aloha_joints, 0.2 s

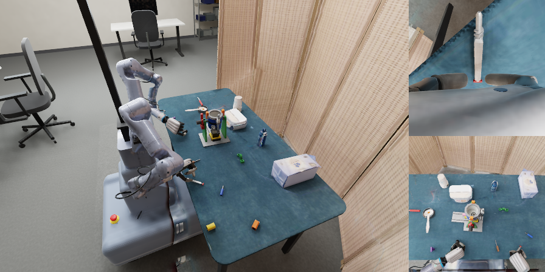R joints 17 -92 -43 -92 -87 107 -88, 204 -293 35, 38 -32 -87, 64 77 0, 22, tips -7 109 108, -24 131 133, -28 82 82, -48 88 81, -64 89 70. L joints -35 -103 28 -80 96 82 92, 255 116 24, 74 13 -66, 18 -98 1, 23, tips -17 108 105, -2 129 134, 8 89 66, 27 85 67, 45 85 61. Camera 66 -923 873, 24 73 -65, 95 -32 -1
[-0.616, -1.804, 0.487, -1.399, 1.678, 1.428, 1.612, 0.23, -0.017, 0.108, 0.105, -0.002, 0.129, 0.134, 0.008, 0.089, 0.066, 0.027, 0.085, 0.067, 0.045, 0.085, 0.061, 0.296, -1.609, -0.757, -1.606, -1.523, 1.863, -1.535, 0.21, -0.007, 0.109, 0.108, -0.024, 0.131, 0.133, -0.028, 0.082, 0.082, -0.048, 0.088, 0.081, -0.064, 0.089, 0.070]

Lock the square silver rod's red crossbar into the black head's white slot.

[-0.604, -1.826, 0.488, -1.357, 1.680, 1.432, 1.592, 0.00, -0.017, 0.108, 0.105, -0.002, 0.129, 0.134, 0.008, 0.089, 0.066, 0.027, 0.085, 0.067, 0.045, 0.085, 0.061, 0.296, -1.609, -0.757, -1.606, -1.523, 1.863, -1.535, 0.28, -0.007, 0.109, 0.108, -0.024, 0.130, 0.133, -0.028, 0.082, 0.082, -0.048, 0.088, 0.081, -0.064, 0.089, 0.070]
